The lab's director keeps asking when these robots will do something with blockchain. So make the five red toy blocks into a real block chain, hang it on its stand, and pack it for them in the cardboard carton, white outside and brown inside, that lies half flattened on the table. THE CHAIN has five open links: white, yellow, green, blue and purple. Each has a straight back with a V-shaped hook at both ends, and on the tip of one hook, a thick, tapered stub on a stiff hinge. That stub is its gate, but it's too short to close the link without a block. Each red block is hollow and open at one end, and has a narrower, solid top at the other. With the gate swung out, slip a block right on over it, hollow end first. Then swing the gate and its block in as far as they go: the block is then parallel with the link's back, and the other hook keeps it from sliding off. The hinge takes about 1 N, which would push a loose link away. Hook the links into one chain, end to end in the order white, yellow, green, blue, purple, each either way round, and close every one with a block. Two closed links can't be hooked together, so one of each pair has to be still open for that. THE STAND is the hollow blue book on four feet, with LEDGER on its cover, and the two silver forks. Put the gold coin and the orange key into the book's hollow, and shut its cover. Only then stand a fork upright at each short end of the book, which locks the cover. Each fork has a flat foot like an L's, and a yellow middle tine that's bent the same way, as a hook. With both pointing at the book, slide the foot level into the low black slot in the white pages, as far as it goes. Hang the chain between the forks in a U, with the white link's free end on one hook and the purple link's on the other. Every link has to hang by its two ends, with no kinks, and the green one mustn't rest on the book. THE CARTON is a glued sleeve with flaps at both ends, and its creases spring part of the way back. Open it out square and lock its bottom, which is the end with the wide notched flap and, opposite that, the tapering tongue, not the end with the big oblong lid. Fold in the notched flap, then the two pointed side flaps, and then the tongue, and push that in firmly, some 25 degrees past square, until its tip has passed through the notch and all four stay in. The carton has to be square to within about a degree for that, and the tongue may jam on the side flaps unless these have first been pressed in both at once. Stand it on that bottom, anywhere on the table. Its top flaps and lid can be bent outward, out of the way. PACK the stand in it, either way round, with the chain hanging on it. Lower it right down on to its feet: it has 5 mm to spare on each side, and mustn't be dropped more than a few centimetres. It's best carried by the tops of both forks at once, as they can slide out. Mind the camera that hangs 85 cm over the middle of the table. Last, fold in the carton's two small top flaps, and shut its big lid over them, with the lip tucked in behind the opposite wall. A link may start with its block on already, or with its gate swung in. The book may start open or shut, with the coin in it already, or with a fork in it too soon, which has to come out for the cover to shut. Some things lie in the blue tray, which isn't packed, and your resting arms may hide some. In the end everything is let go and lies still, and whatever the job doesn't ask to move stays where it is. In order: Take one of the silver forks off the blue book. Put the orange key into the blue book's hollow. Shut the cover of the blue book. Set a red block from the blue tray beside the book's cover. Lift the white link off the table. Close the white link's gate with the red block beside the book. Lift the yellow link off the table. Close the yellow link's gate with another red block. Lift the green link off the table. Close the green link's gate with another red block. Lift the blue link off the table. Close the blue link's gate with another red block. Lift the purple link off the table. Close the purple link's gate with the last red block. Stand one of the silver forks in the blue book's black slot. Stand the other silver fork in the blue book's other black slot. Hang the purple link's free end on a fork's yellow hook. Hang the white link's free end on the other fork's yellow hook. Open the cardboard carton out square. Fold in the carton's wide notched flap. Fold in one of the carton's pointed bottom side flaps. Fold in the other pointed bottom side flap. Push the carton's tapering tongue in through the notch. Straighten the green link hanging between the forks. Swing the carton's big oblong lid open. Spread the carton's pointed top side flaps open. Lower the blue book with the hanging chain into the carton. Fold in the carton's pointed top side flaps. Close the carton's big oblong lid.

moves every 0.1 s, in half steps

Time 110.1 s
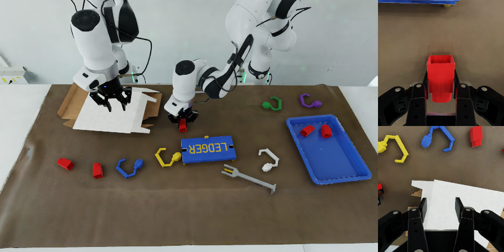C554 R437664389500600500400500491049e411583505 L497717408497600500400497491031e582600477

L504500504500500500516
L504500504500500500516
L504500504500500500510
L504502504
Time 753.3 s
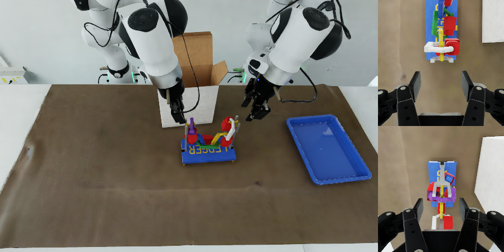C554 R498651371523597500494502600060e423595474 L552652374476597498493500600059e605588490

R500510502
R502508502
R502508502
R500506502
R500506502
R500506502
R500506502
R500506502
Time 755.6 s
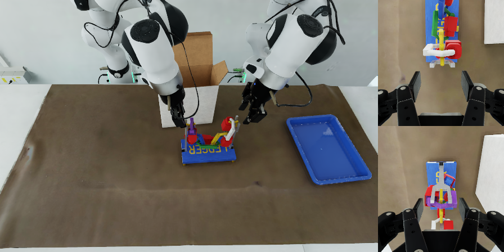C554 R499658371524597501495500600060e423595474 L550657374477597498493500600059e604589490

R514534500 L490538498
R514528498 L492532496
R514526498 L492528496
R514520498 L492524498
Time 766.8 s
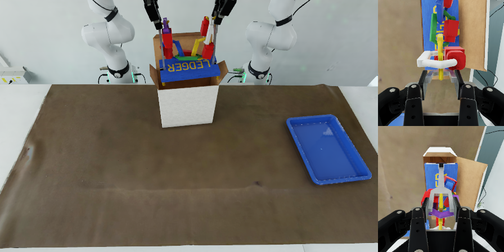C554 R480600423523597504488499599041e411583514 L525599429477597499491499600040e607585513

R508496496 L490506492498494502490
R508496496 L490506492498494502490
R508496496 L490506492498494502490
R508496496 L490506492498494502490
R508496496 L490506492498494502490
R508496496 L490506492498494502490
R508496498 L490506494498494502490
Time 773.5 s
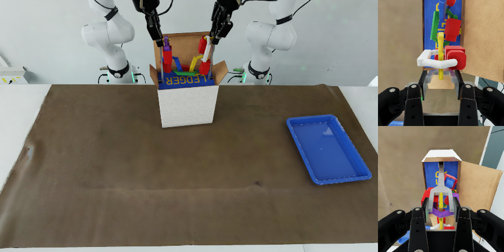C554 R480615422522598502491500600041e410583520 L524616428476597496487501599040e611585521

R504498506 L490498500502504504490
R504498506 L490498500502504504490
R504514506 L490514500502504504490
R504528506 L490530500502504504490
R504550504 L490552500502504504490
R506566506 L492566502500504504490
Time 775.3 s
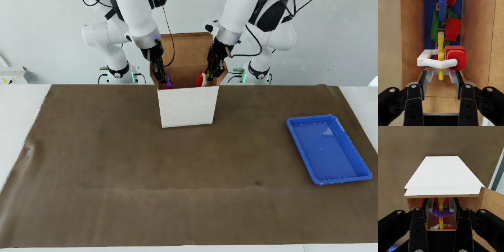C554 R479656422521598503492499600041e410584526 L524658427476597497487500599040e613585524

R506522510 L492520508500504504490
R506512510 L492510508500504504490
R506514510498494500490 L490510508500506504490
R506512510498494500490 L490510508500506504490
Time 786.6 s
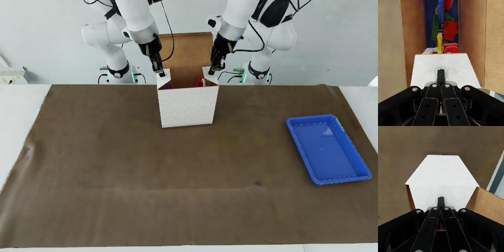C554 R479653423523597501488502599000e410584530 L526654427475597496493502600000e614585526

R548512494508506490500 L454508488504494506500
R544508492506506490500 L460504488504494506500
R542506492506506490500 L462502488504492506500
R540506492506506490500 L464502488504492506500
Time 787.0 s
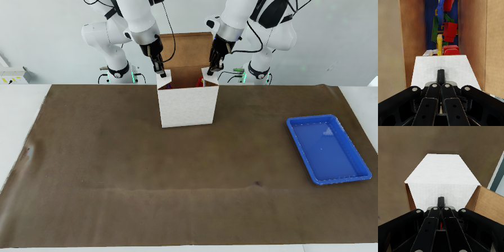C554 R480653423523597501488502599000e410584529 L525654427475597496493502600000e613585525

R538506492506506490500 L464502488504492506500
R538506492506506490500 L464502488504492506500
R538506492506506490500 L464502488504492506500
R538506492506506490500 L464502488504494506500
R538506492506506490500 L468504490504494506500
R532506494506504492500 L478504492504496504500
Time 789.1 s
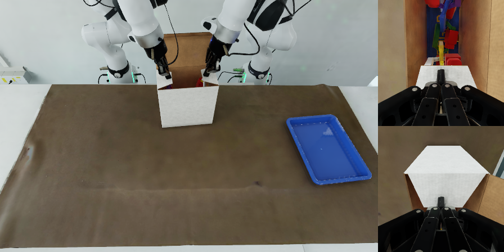C554 R485654422527596502490501599000e410584526 L521654426473596497490500599000e612585523

L496500500
hold
hold
hold
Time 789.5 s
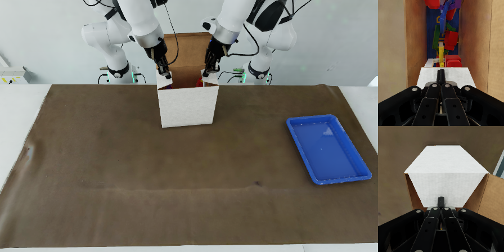C554 R485654422527596502490501599000e410584526 L520654425473596498490499599000e612585522

hold
hold
hold
R492484500 L508482502
R484468498 L514466502
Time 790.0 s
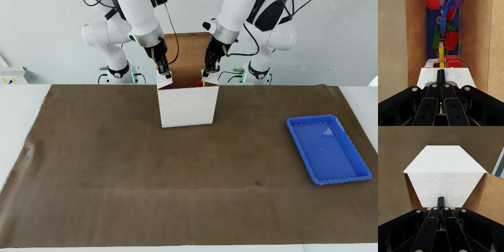C554 R485653422527596503490500599000e410584526 L520654425473596497490500599000e612585522

R470442496 L530440504
R456422492 L546420508
R436408490 L572404514
R422400488496498500500 L594392522498500498500
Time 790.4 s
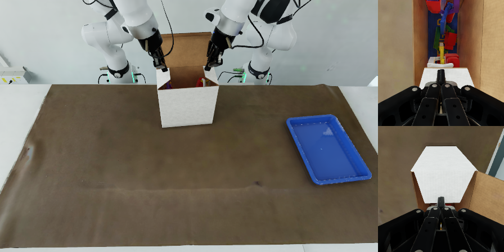C554 R481643421529596505490497600000e410584526 L523644425472596498489499599000e613585524

R426412486492490500500 L602406542492500494540
R434428486488482500500 L602422560486502492540
R450454490488482502500 L588450560486502492540
R472478488486478502500 L578476574482502490540
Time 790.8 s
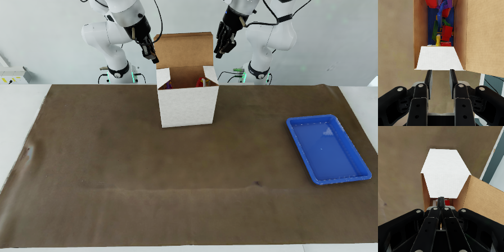C554 R474633419531595505485500599000e409584525 L531632431472596495489502599034e618587532

R486492486486472502500 L572500586480500488540
R496500482486468502500 L568514596478498486540
R504506478484466500500 L564520606474496484534
R514510472484466500500 L564522608472494484521
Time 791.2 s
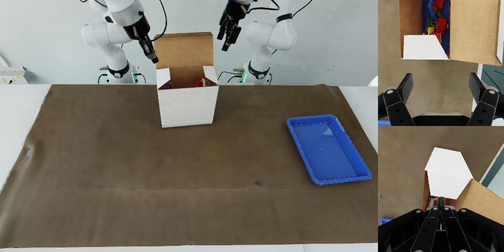C554 R475632418532595505471505596000e409584525 L535632443476596488490510599083e623591545

R522512470484464498500 L562524606470494486508
R518510474486472498500 L556522582476494488500
R520510472486470498500 L554522578474494488500
R522510472484468496500 L552524580474494488500
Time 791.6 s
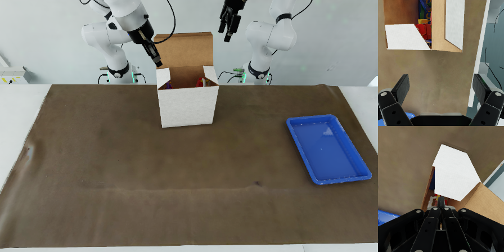C554 R478634416533594505458510590000e409583521 L538633456480596478489520597087e628599558

R526510470484464496500 L550526590472494488500
R520506474486474496500 L548522570476494490500
R526508472484470496500 L540526570474494488500
R530510468482464494500 L530530572470494486500
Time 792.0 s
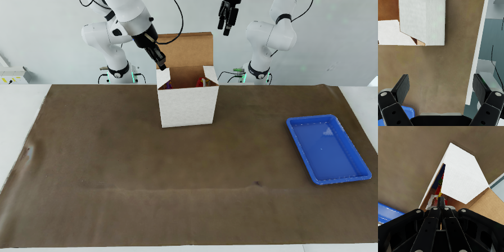C554 R482636413534594505446515583000e410583518 L539635467483594469489529595087e632607567

R528508472484466494500 L526530562474494486500
R530510470484466494500 L502532546470492484500
R532510470484464492500 L482534528470492484500
R532508470484464492500 L470532514470492486500
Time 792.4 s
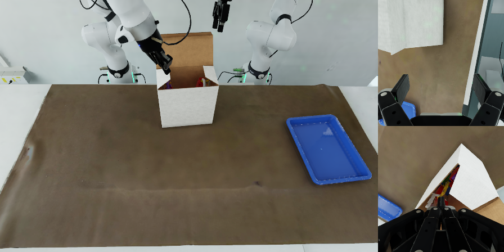C554 R486638410535593505433521571000e410583514 L534639476489591460490539591087e633613573

R534508470484464492500 L456532498470492486500
R534506470482464490500 L448528484470492486500
R536506470482464490500 L440528474470490486500
R528504476486474492500 L456518472478492486500
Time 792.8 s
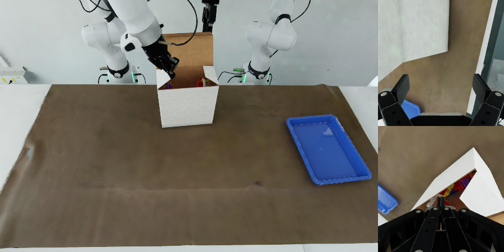C554 R490640407537593505423527558000e411583510 L524645478493585448490551585087e627614576

R528504476486474492500 L448512466480492486500
R530504476484470492500 L440504460480492486500
R532506474482466490500 L426504454478492486500
R526504478486474492500 L444502460482494486500
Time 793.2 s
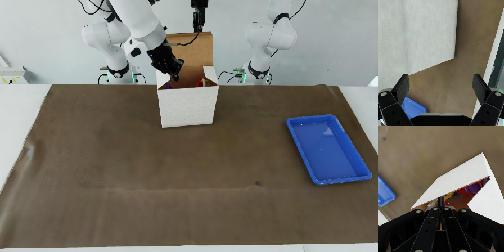C554 R494641405539592505417532546000e412583507 L513647475498580441490559580087e617613576

R528506476486472492500 L442500454482494486500
R532506474484470492500 L440494446480494486500
R534506472482468490500 L438492444480494486500
R542510468480460490500 L444484430482494486500
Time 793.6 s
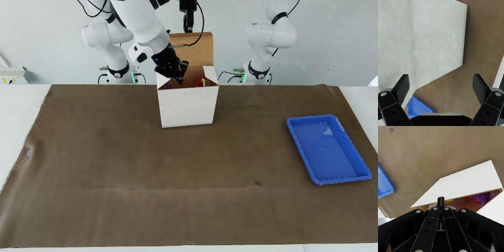C554 R498643402541591505413537532000e414584504 L503647471502575434492566575087e606610574

R548512464476454488500 L454476418484494488500
R552512462474452488500 L476468404488494490500
R552514460474452488500 L492466396492496492500
R548512464476458488500 L506474392494498494500
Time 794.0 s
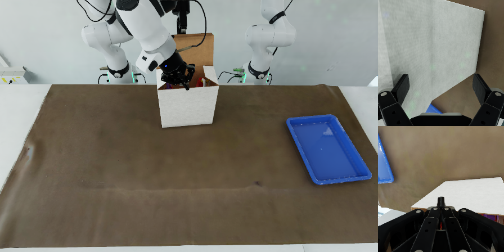C554 R504646398544590506410543507000e416585499 L498643459505572430490570571087e596608570

R544508468480462490500 L514484392496500492500
R530502476484474492500 L520500392498502490500
R520498484488484494500 L522510392498502490500
R514494490492492496500 L522526396498502490500
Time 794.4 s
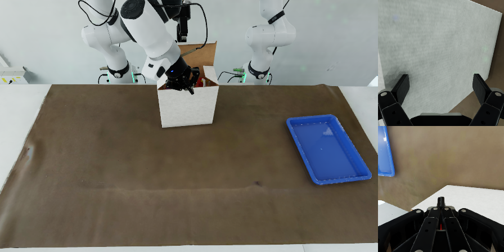C554 R507647396545589506411546495000e417586495 L498642445504572430489570571087e591605564

R510492494494494496500 L524542404498502488500
R510492494494494496500 L522540428498502488500
R508494494494496496500 L522546444496502488500
R508496496494496496500 L524546454496502488500
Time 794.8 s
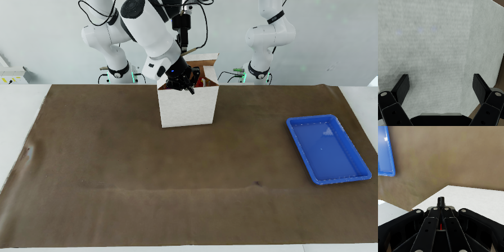C554 R508647395545589506411546494000e417586495 L498648437504572431489569572087e587603560

R508496496494496496500 L524544460496502488500
R508496496494496496500 L526544466496502488500
R506496496494496496500 L526542470496502488500
R506496496494496498500 L524538474496500490500
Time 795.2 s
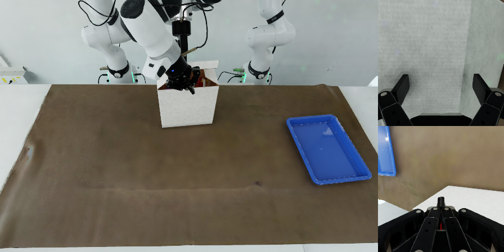C554 R508647395546589506412546493000e417586495 L498652435504572431490569572087e586603559

R504498496496496498500 L524536476496500490500
R504498498 L524528476496500490500
R504498496 L524528478496498492500
R504498496 L526530478496498492500
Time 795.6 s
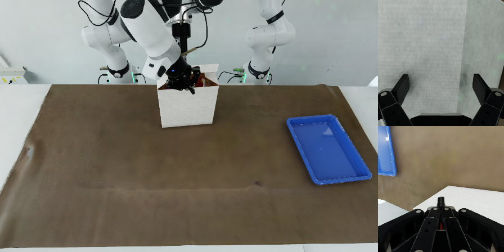C554 R508647395546589506412546493000e417586495 L498654434504572431491569571087e585603559

R504498496 L526536478496498492500
R504498496 L526538478496498492500
R504498496 L528534480498496492500
R504498496 L528528480498496492500
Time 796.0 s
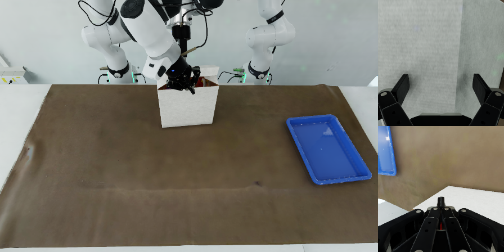C554 R508646395546588506412547492000e417586495 L498656434503572430492570571087e585603559

R504498498 L528524480498496492500
L528522482498496492500
L528522482498496492500
L528522482498496492500
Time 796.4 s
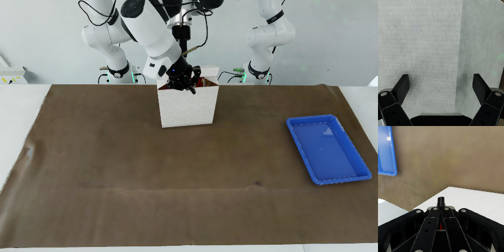C554 R509646395547588505412547491000e417586495 L498656434503572430492570571087e585603559

L528522482498496492500
L528522482498496492500
L526520482498496492500
L520514486498498494500
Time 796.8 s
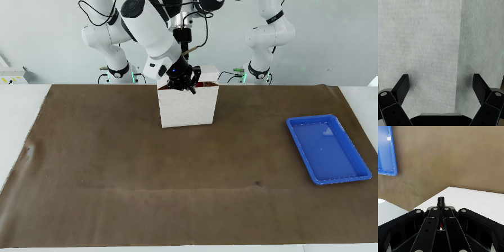C554 R509646395547588505412547491000e417586495 L500659432506571430493570571087e584603559

L512506492
L508500494
L504498496
L504498496
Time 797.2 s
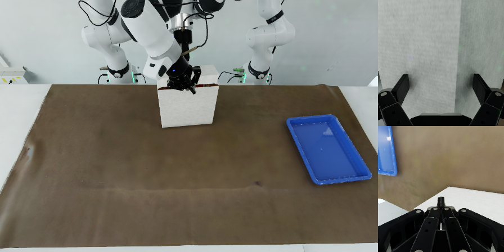C554 R509646395547588505412547491000e417586495 L501659432507571430493570571087e584603559

L504498496
L504498496
L504496496
L504498496
L504498496
L504498498
L502496498
L502496498
L502496498
L502496498
L502496498
L502496498
L502496498
R498508512508500500500 L502496498
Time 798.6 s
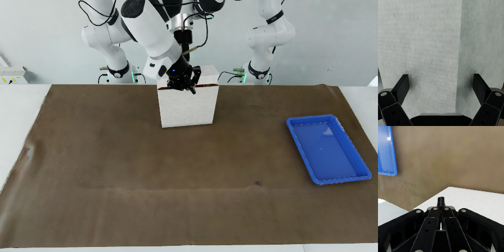C554 R509646395547588505412547491000e417586495 L501659432507571430494570571087e584603559

R496514524516500502500
R494522540524500504500
R492526548530500504500
R492520548526502504500
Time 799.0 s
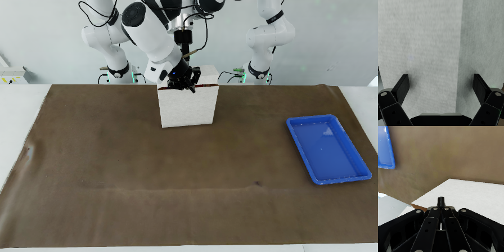C554 R509649400546587515412547494000e418586494 L501659432507571430494571571087e584603559

R492514546520504504500
R492506542512504504500
R490504544508504504500
R488504548506504504500
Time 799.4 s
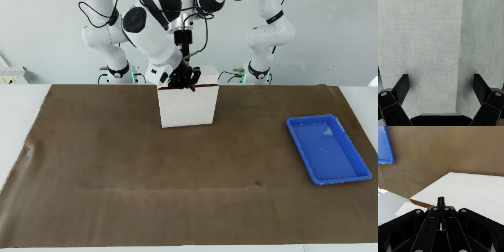C554 R509651403546587519412548497000e418586493 L501659432507571430494571571087e584603559

R486504552504504504500
R484498558504504504500
R484494558502504504500
R482490558502504504500
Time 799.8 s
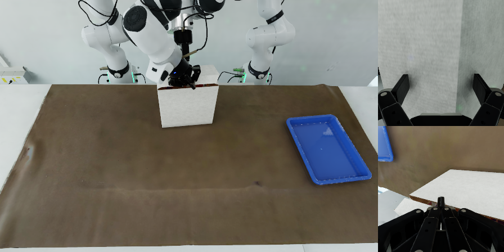C554 R509651406546586520412548497000e417586495 L501659432507571430494571571087e584603559

R482490560502504504500
R482488566504504504500
R482488572504504506500
R482488574506502506500
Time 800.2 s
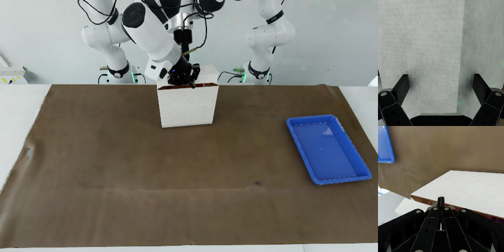C554 R509649406547586518412548497000e416585497 L501659432507571430493571570087e584603559

R484488578506502506500 L504502500
R484490582508502506500 L504504500
R484492584508500506500 L506506500
R484492586508500506500 L506508500
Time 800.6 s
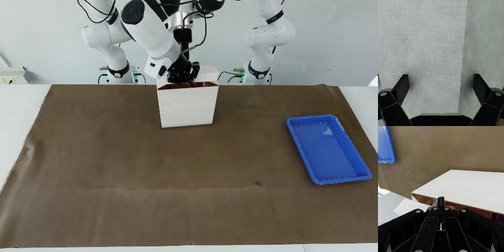C554 R508649407547587517412548498000e416585498 L500658431506570429493571570087e584603559

R484492582508500506500 L506510500
R486492580508500506500 L508510500
R486492576508500504500 L508512500
R486490572508500504500 L508512500
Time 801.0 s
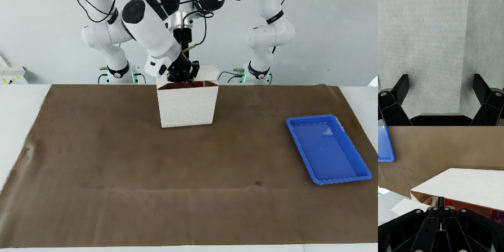C554 R508649408547587517412548498000e416585499 L500658431506570429493571570087e584603559

R486490570508500504500 L508512500
R486490568508500504500 L508512500
R486490568508500504500 L508512500
R486488568508500504500 L508514500
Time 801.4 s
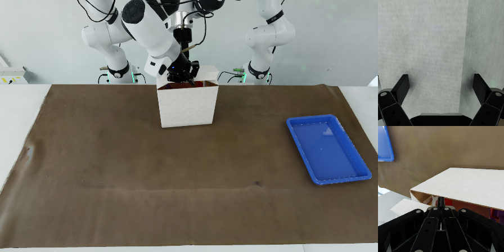C554 R508649409547587518412548498000e416585500 L500657431506570429493571570087e584603559

R486488566508500504500 L508512500
R486488566508500504500 L508512500
R486488566508500504500 L508514500
R486488566508500504500 L508514500
R486488566508500504500 L508512500
R486488566508500504500 L508514500
R486488572508500504500 L508514500
R486488578508500504500 L508514500
R486488578508500504500 L508514500
R486488576506500504500 L508514500
